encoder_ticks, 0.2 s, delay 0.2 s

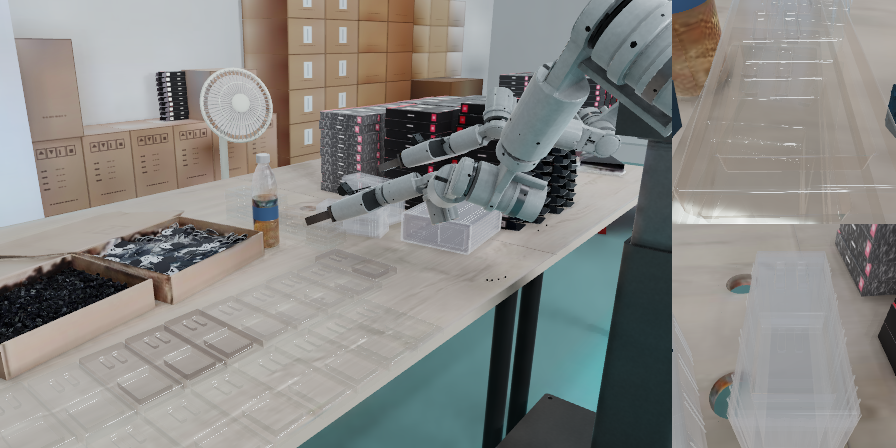R joints -49 102 49 -66 -33 60 57, 688 -107 166, 92 -7 -39, -8 -100 0, 94. L joints -124 -111 146 -32 56 54 -99, 723 147 74, 90 13 -41, 14 -99 0, 83. Camera -178 1105 478, 63 -71 -31, -75 -67 0
1494,3206,2605,1297,1672,2734,2693,94,636,780,3713,1686,2684,2662,919,83

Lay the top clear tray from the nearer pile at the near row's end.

1499,3210,2607,1304,1671,2737,2691,94,636,780,3713,1686,2684,2662,919,68
